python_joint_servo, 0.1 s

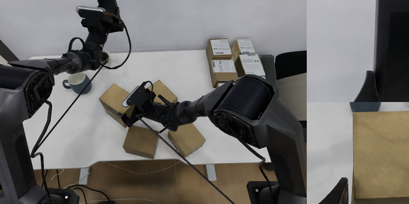R joints 48 129 -60 -4 -32 2, 334 100 146, 51 66 -55, 79 -61 0, 99. L joints -12 129 -82 -1 -48 2, 611 156 343, 97 -23 7, -23 -97 0, 62. Camera -1 3 770, 48 1 -88, -3 -100 -3
right.servo_j([0.831, 2.255, -1.056, -0.070, -0.554, 0.029])
right.gripper.move(0.099)
left.servo_j([-0.217, 2.253, -1.428, -0.023, -0.829, 0.032])
left.gripper.move(0.062)

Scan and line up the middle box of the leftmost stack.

right.servo_j([0.838, 2.388, -1.188, -0.039, -0.568, 0.005])
right.gripper.move(0.100)
left.gripper.move(0.045)
